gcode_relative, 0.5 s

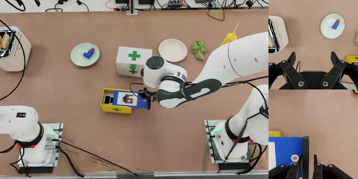R 168 -92 124, -1 -3 -100, -10 -99 3, 27. L 549 498 439, -1 -1 -100, -10 -99 1, 88. Camera -231 7 1070, 44 -1 -90, -3 -100 0

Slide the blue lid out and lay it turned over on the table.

T1 G91 G1 X-2.8 Y-27.1 Z-0.4 A0.1 B-0.3 C0.1 S26.6
